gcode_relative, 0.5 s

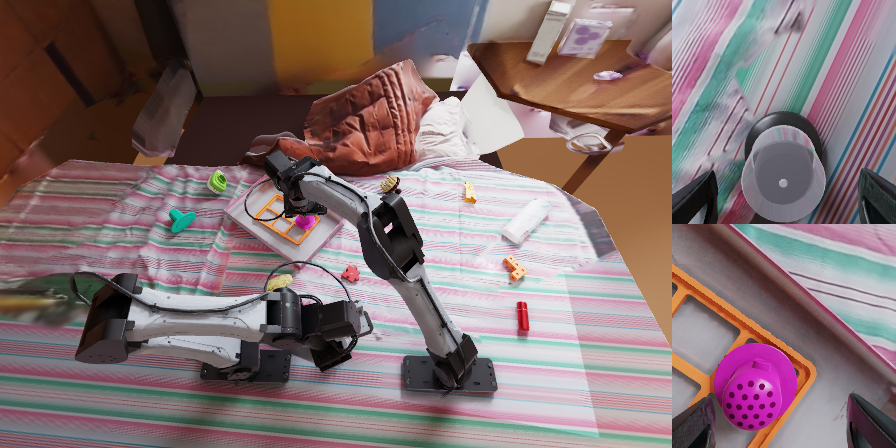R 399 116 78, 38 -2 -92, 9 -99 5, 65. L 46 22 76, 14 -34 -93, -92 -39 1, 70. Camera -160 4 842, 56 4 -83, 4 -100 -2

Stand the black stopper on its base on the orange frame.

T1 G91 G1 X57.5 Y-130.5 Z7.9 A1.2 B-2.0 C29.6 S92.6
T2 G91 G1 X0.3 Y-2.6 Z-11.7 A0.0 B0.0 C0.0 S70.0
